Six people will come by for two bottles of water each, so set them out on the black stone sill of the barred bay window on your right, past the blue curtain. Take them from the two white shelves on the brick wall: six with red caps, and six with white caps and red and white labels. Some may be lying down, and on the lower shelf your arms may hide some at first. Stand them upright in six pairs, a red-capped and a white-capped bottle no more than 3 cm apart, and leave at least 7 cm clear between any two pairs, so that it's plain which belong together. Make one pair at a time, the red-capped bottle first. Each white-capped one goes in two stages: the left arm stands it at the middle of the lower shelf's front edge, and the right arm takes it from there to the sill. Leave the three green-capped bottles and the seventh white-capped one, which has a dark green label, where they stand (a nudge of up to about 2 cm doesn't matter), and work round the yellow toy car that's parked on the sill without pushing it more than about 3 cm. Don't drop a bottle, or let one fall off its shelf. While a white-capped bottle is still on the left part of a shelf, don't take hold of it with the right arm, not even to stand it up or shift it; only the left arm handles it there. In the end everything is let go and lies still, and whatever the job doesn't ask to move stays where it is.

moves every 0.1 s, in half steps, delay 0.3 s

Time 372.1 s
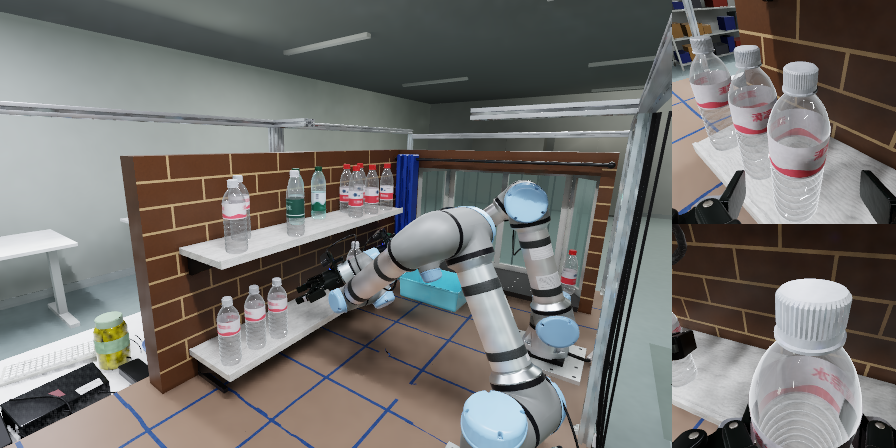C513 R510613579413543524527500596065 L460624533409542494493500600088

hold
hold
R511496515500502500490
R550486554500510500490
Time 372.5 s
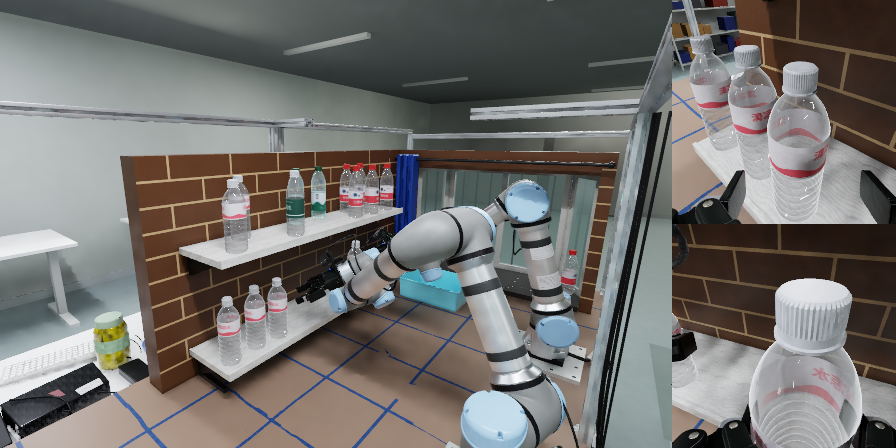C513 R510613579413543525527500596065 L460624533409542494493500600088

R610470607500524500490
R682458661498540499490
R663464639498536499490
R720462661497546498490
R670476617498536499490
R729480630497546498490
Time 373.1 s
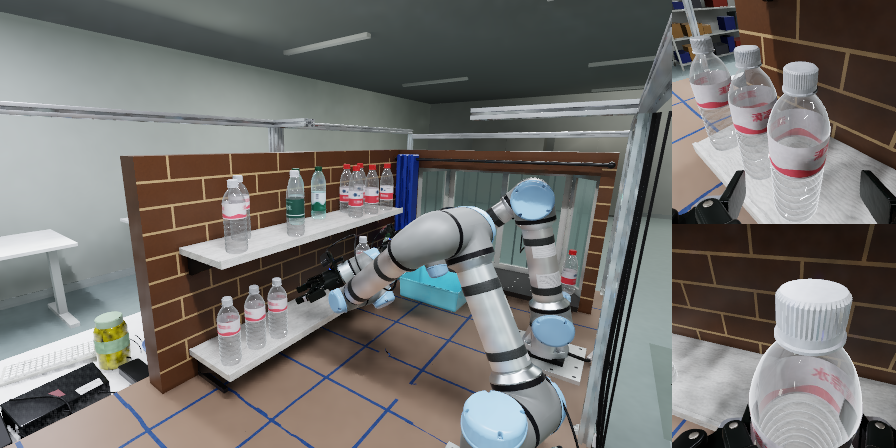C513 R524609593416543534537500593065 L460624533409542494493500600088

R679488594498536499490
R739496603497548498490
R782510595497558498490
R736514574497548498490
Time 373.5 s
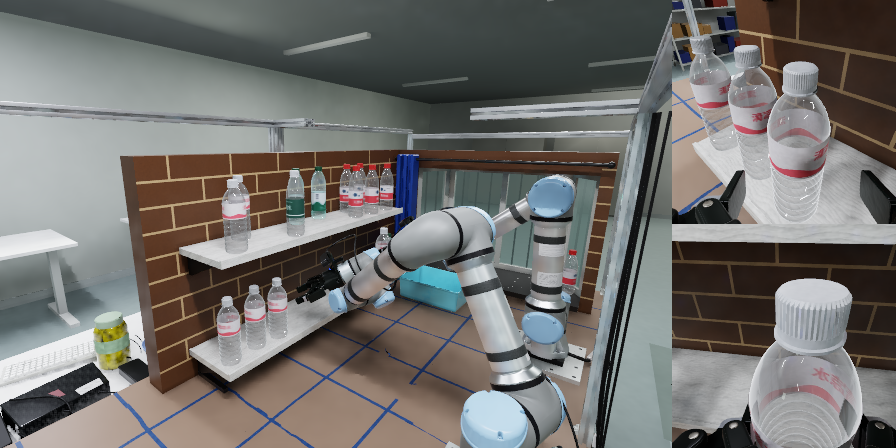C513 R548605609423544547553501585065 L460624533409542494493500600088

R760530558497556498490
R758548537497558498490
R701542523498546499490
R695554511498546499490
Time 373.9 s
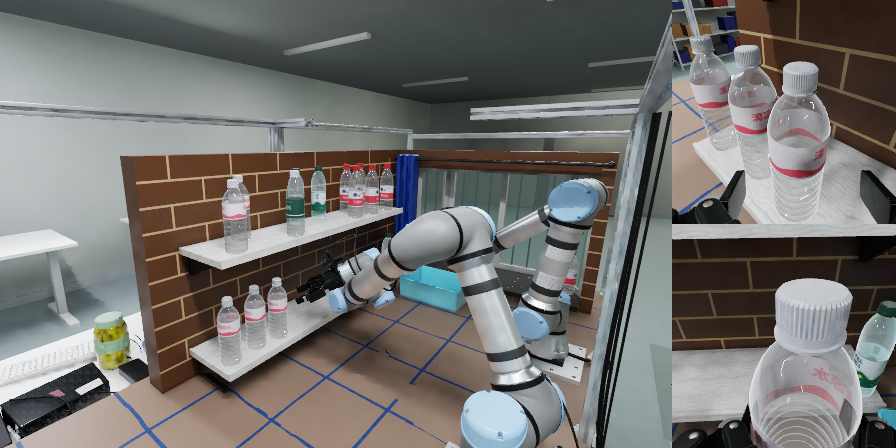C513 R578605620435545562569501572065 L460624533409542494493500600088

R668554501497540500490
R636550498497534500490
R594538497497524500490
R555526496498514499490
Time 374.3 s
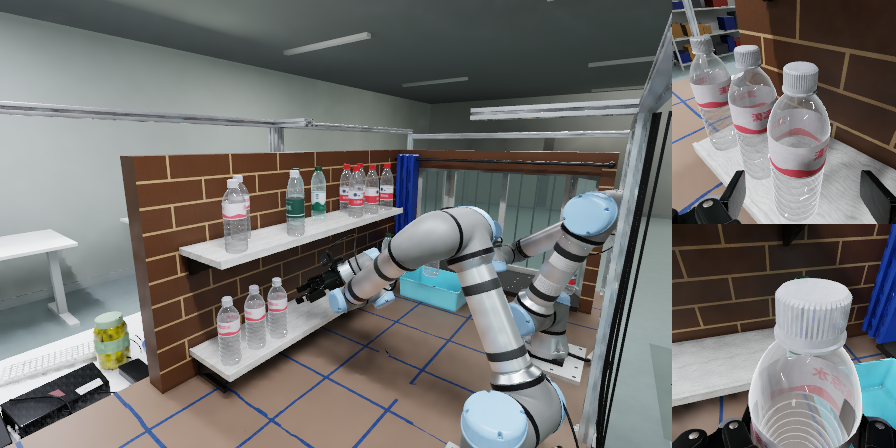C513 R604611623449545573583501556065 L460624533409542494493500600088

R530516497500508500490
R514508498
R506506499
hold
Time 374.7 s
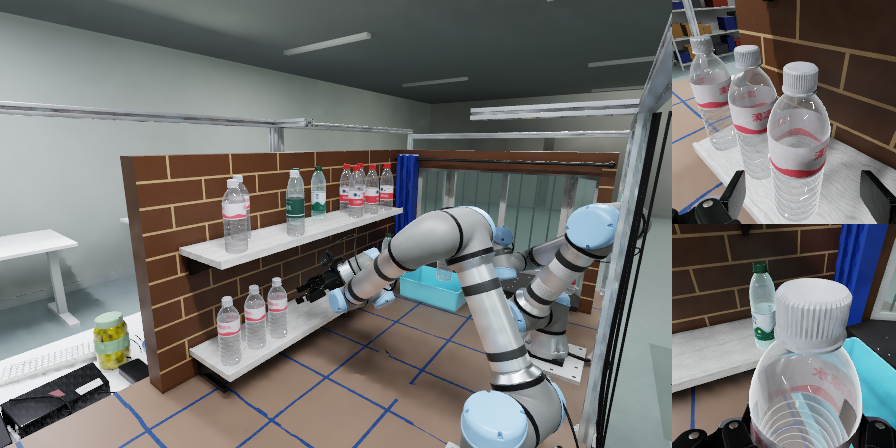C513 R615615622456546578588501548065 L460624533409542494493500600088

hold
hold
hold
hold
